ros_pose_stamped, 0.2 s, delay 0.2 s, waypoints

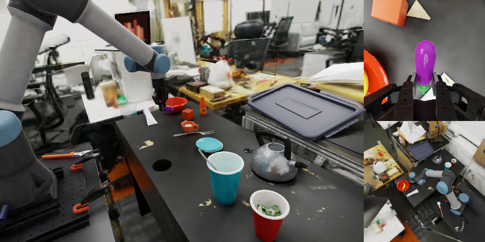R 585 294 83, 0 0 -100, -82 -57 0, 22. Camera 206 -642 462, 42 80 -43, 87 -49 -9
pose: {position: {x: 0.5854, y: 0.2937, z: 0.0829}, orientation: {x: 0.886, y: -0.464, z: -0.001, w: 0.000}}
gripper: {position: 0.0219}

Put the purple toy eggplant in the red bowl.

pose: {position: {x: 0.5869, y: 0.2950, z: 0.0859}, orientation: {x: 0.887, y: -0.462, z: -0.001, w: 0.000}}
gripper: {position: 0.0001}
